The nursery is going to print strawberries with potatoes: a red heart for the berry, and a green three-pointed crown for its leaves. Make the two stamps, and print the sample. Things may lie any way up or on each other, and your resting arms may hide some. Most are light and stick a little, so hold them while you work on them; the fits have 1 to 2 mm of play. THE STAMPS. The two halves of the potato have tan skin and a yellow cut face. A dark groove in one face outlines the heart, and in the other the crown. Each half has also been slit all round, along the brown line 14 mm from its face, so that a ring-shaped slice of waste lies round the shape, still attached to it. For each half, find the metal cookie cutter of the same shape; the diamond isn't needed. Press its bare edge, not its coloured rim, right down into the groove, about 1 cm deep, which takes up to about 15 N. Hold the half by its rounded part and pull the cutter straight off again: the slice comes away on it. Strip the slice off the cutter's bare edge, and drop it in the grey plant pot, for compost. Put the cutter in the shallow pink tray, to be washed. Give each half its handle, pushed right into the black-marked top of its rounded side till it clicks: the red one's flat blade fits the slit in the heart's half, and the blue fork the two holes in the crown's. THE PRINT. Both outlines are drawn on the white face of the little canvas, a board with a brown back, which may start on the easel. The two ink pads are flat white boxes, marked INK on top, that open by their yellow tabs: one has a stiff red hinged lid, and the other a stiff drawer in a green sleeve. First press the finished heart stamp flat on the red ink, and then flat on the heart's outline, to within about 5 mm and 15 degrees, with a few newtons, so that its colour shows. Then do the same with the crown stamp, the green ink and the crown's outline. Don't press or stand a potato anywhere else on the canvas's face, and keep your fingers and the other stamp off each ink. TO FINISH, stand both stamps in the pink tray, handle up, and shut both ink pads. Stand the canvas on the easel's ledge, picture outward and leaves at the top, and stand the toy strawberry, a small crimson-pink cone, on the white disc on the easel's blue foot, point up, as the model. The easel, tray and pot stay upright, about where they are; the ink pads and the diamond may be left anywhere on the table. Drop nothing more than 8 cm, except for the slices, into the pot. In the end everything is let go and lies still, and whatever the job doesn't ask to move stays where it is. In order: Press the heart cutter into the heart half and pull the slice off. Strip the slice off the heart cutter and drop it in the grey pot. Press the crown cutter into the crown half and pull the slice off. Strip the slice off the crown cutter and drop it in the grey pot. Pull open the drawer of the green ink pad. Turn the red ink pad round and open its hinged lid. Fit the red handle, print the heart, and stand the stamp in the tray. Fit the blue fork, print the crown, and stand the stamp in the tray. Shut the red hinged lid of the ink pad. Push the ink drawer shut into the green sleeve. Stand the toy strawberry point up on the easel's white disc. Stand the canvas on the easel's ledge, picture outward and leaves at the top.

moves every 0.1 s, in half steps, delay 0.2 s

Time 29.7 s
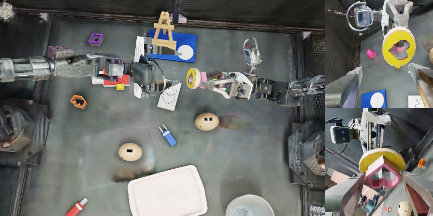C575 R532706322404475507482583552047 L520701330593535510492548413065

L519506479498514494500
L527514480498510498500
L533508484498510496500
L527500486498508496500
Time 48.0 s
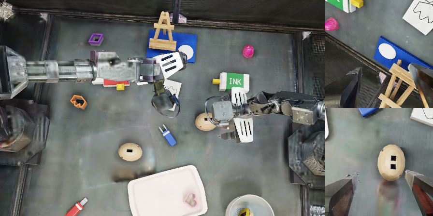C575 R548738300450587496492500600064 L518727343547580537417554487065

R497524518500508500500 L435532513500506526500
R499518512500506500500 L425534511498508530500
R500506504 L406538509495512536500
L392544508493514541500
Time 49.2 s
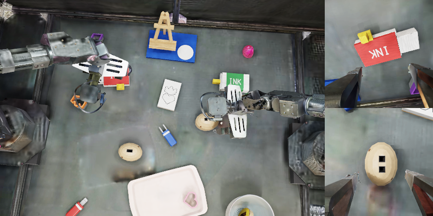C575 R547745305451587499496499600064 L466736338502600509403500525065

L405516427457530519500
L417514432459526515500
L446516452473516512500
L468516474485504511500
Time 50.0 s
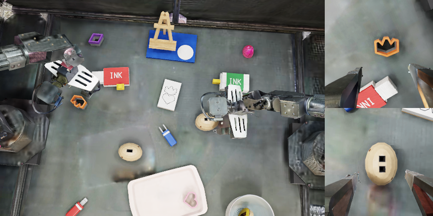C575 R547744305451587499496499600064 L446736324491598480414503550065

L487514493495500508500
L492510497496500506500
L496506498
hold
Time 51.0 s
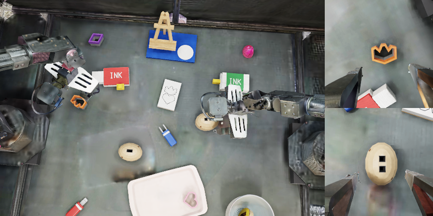C575 R547744305451587499496499600064 L444738322487596477414500551065

R490514497 L495548486
R490516497 L497540488
R488512501 L499532490
R484514501 L504520494
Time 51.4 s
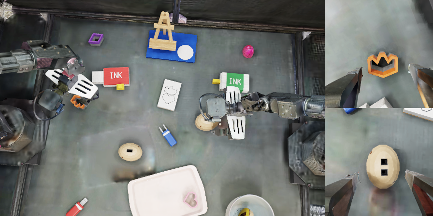C575 R546746304451587499497500600064 L442747320486596477413500549065

R482516501 L506512496
R482512503 L506506498
R484510505 L504502498
R488512505 L504500498
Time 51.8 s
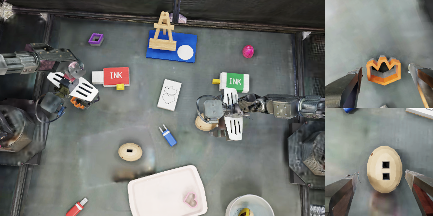C575 R545749304451587499497500600064 L442751320486596477413500549065

R488516505 L506500498
R488516505498500500500 L504500498
R488512505 L504500498
R490506505
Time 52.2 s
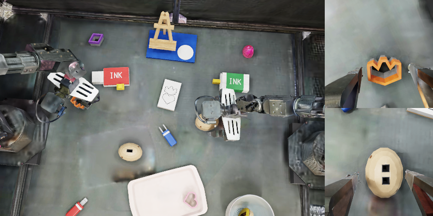C575 R544751304451587498497500600064 L442751320487596477413500550065

R492504505
R494502504
R492500505
R492498505
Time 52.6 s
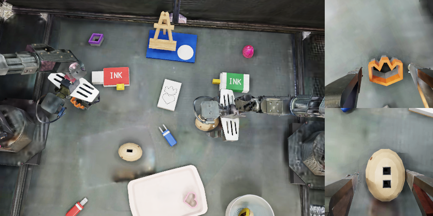C575 R544752304451587497497501600064 L442751320487596477414500550065

R494500504
R496500504
R498500504
hold
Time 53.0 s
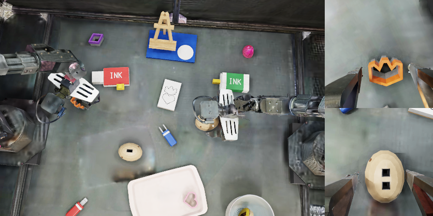C575 R543752304451587497497501600064 L442751319487596477414500550065

hold
hold
hold
R500500500500500500460 L500498502502500498460
R500500500500500500460 L500498502502500498460
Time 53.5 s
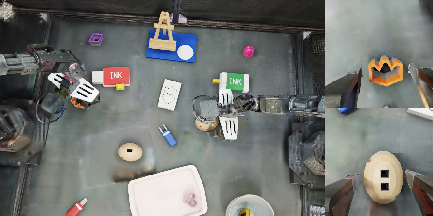C575 R543752304451587498496501600064 L442751319487596477414500550065

R498462500502500502460 L500450500500500500460
R498424502502500502460 L500402500500500500460
R480422533523500510460 L512382521514496493460
R467442567543500515490 L521386541525494488460
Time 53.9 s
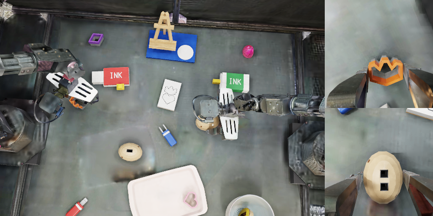C575 R543749305452588498498501600054 L442747319487596477414500551044

R447452578556498524490 L545436573544492475490
R431446575562494532490 L565482594560490464490
R422434556557492540490 L585496598563492451490
R419428542553488544490 L593492590560498448490
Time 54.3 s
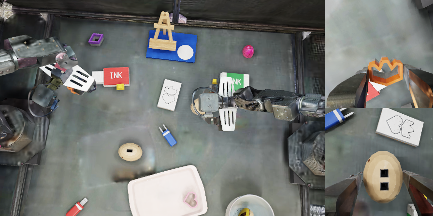C575 R537740316443580519499477597054 L446732327496600495412499547044

R417418516548480551490 L599474567552504442490
R417412494546474553490 L604460551546510439490
R421406462538468555490 L604448523537518435490
R425402437534462558490 L604440501530524436490
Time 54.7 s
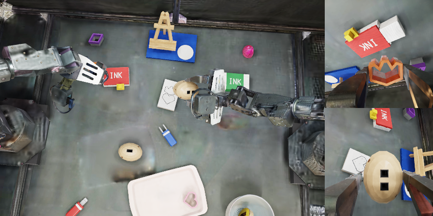C575 R523727324423553536503447585054 L462730342528592529412512547044

R439400410528456560490 L600430471522530436490
R452400391522452561490 L595426449514532437490
R473410378514448557490 L579428430506536439490
R487420375510448551490 L565432421502536444490
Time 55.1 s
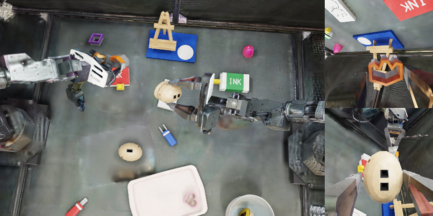C575 R510709314404514523507432573054 L479721341563568536429533562044

R502438390503454542490 L546442420501536454490
R511450401498458534490 L535450425497534462490
R515466425498468522490 L524454420494534466490
R514480445497478514490 L520452412490536467490
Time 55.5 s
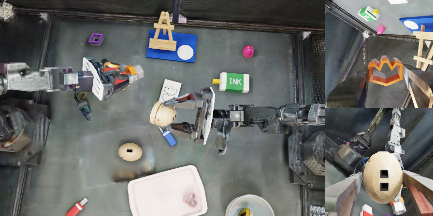C575 R507696297401486498508429570054 L489711330585547523453548574044

R510494467496488506490 L509454397486540467490
R507502481496492502490 L500452392484544469490
R507506487494496498490 L490452386482546471490
R505504492494496498490 L480458387480546473490
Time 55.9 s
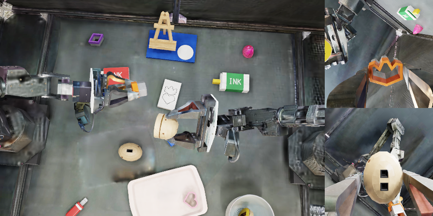C575 R508691288405475484506429570054 L492703312596528498484560578044

R505504492 L473464400480542479490
R506502494 L472468412481540483490
R506502494 L480480447487524491490
R504500494 L492490474492512495490
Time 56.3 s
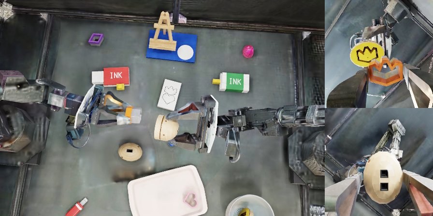C575 R509691287405475483505430572054 L489697294595512471513568572044

R502498498 L499496492494504498490
L502496496
L502498498
hold
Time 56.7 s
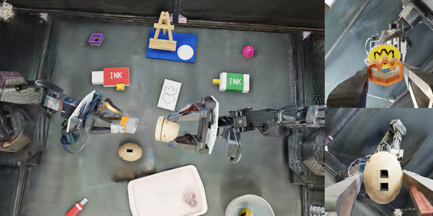C575 R509692287405476482504431572054 L487695289593508464521570568044

hold
hold
hold
hold
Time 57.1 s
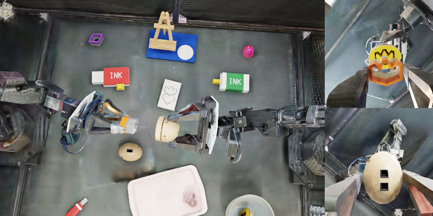C575 R509692287405476482504431573054 L487695289593507463521571567044

hold
L520496499498500498490
L534494496498500496490
L539492491
L536490493498500494490
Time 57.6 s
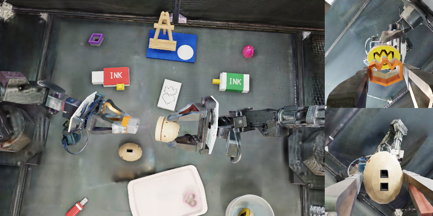C575 R509692287405476482504431573054 L487695289593507463521572566044

L530490498
L524492498
L522490498
L520490499
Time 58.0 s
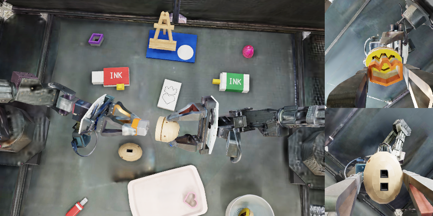C575 R509692287405476482504431573054 L494695288593505463522573564044

L520492501
L520494501502498498490
L514492499
L508492499
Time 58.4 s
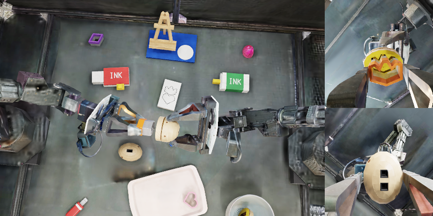C575 R509691287405476482504431572054 L497695287593505463522574564044

L504492500
L504492500
L504492500
L502494500
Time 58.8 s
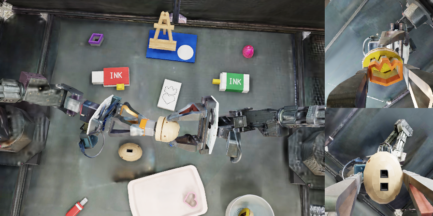C575 R509691287405476482504431572054 L498695287593505463522574564044

hold
hold
hold
L500496500502500498490
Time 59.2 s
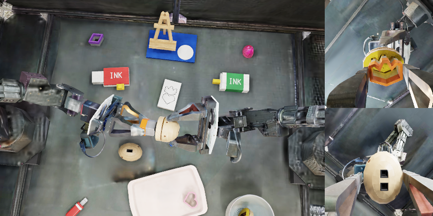C575 R509691287405476482504431572054 L499694287593504464522573565044

L498494500504500498490
L500496500
L500496498
L500496498
hold
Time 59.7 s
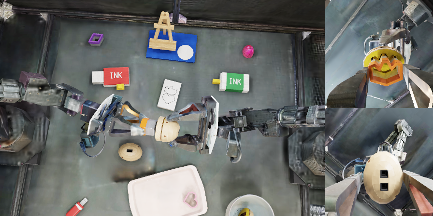C575 R509691287405476482504431572054 L499694287593504464522572566044

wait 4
L504504502
L508508499500500502490
L510506501
L510506499
L514504499
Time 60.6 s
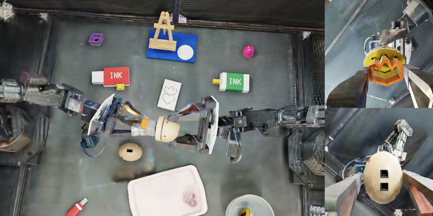C575 R509691287405476482504431572054 L499694287593504464523571566044

L516502499
L518502499
L518504497
L518500497
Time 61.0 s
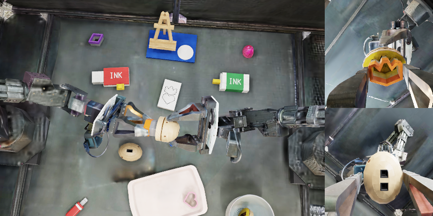C575 R509691287405476482504431572054 L501694287593504464523571566044

L518496499
L514498497
L510500499
L500500500
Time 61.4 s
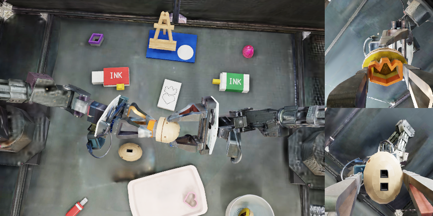C575 R509692286405476482504431572054 L503693286593505463523571567044

L500500500500500500490
hold
R498496502
L486502505
L471506510
R498498504 L461506511
L459508509
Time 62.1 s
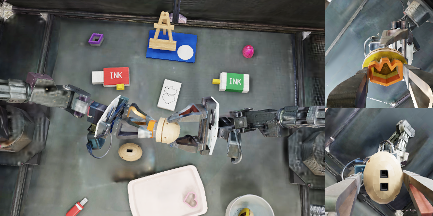C575 R509692286405476481503431572054 L503693286593505463523571567044

L464510507
L471510508
L475510510
L477512510
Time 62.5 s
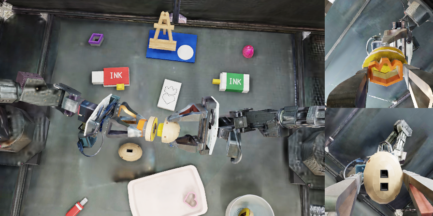C575 R509691286405475482504431573054 L496693287593504463524570567044

L478512508
L478510508
L480512507
L486510507
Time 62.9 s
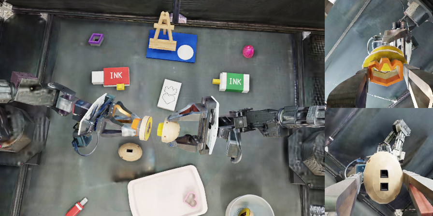C575 R509691286405475482504431573054 L493694287593504462524570567044

L492510507
L494510506
L494510506
L494510506
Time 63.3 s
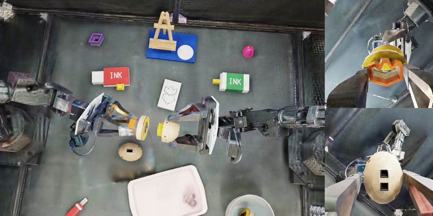C575 R509691286405476482504431573054 L492694287593504462524570567044

L494508504
L496508504
L498504502
hold
hold
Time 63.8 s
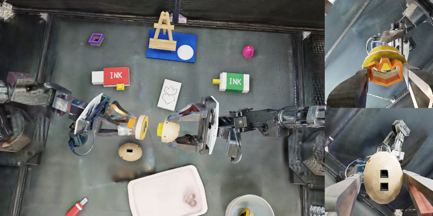C575 R509691286405476482504431573054 L491695288593505463523571567044

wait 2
R503506518505514492490
R509508537509526485490
R519516547511534479490
R525522544508534475490
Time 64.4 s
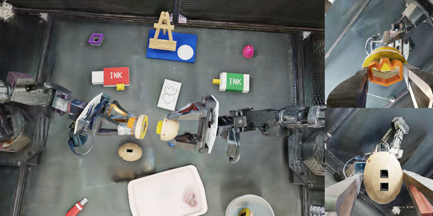C575 R509692289403478486506429571054 L491695288593505463523571567044

R533530542506532472490
R539534537504530470490
R549542535502528466490
R554548532499526464490
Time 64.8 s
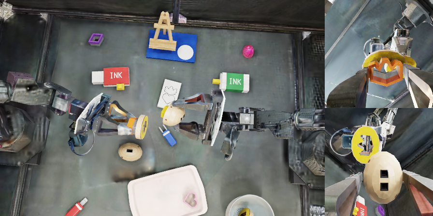C575 R513694298401492506510424564054 L491695288593505463523571567044

R572566523495524454490
R587586516490524445490
R596602493482516439490
R596614473475508436490
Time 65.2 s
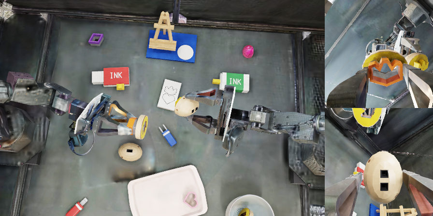C575 R523702305404516524502421561054 L491695288593505463523571567044

R588618448469496432490
R581614430465488434490
R570606415462482439490
R562598407460478443490
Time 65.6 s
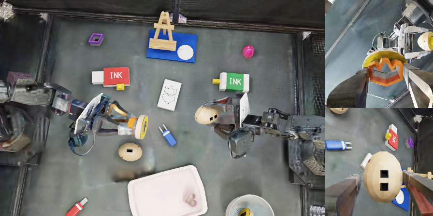C575 R539720301419553523477434572054 L491695288593505463523571567044

R553582398456476449490
R547566394451478455490
R541546395453476461490
R539532401457476463490
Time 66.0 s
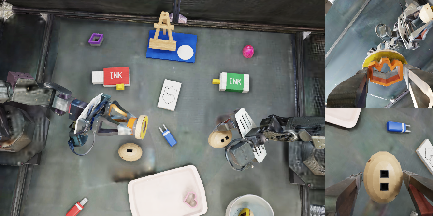C575 R549734288437578502453460578054 L491695288593505463523571567044

R529540424468480472490
R520552444479484481490
R510552465487492489490
R510548477491496493490
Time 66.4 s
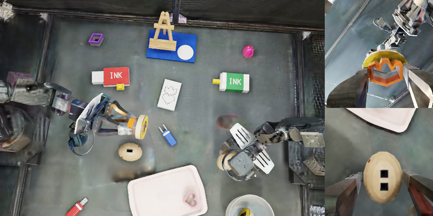C575 R556742272457587474436492577054 L491695288593505463523571567044

R513546485494498494490
R515544489496500494490
R514532493498500494490
R516520493497500492490
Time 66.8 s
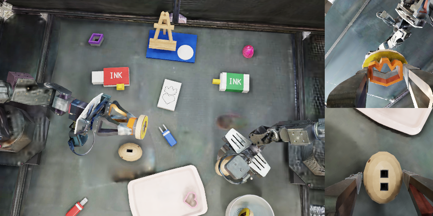C575 R555748269459586469434496575054 L491695288593505463523571567044

R516514493498500494490
R515512491498498494490
R513512491498498494490
R513512491498496494490
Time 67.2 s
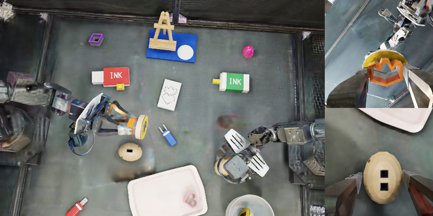C575 R555750270459586470435496576054 L491695288593505463523571567044

R514510493
R510506495
R504502496
R502502498
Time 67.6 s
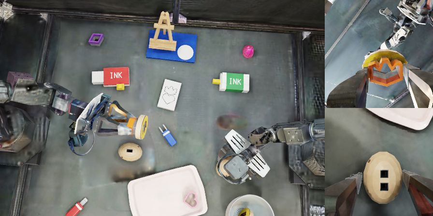C575 R557751269461587469435498576054 L491695288593505463523571567044

hold
hold
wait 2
R500500500500500500514
R498498500500502502512
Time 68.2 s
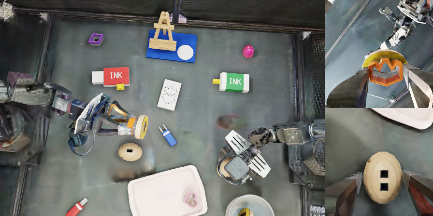C575 R557752268462587468434499575054 L491695288593505463523571567044

R500500500500502500510
hold
hold
hold
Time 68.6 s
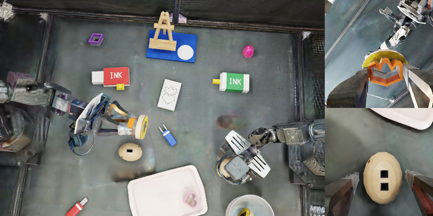C575 R557751268462587468434499575064 L491695288593505463523571567044

hold
R494474500500500502500 L531484492495502488490
R490446501500500504500 L561472486490504479490
R501422508502498504500 L583466480488504471490
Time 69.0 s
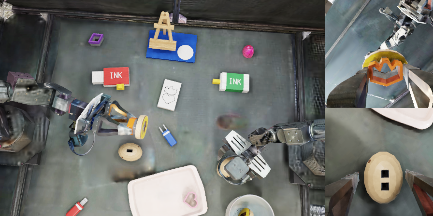C575 R558751268462587468434499575064 L492695288593504463523571566044

R511410517504496502500 L587466480488500467490
R496416530516498501500 L583476482489496465490
R471424542528502500500 L579484488492492467490
R443416548541508507500 L554490492494494478490
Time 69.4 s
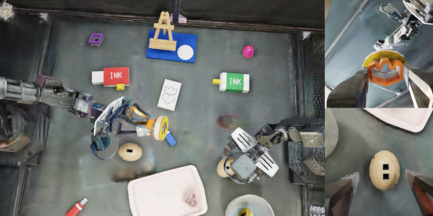C575 R560740269463588469435499576064 L505691286592487464534571562044

R423400550547512515500 L530490494497496486490
R411382546546516525500 L512490495499498492490
R409372543542518531500 L504490494
R416370536535518538500 L502490494
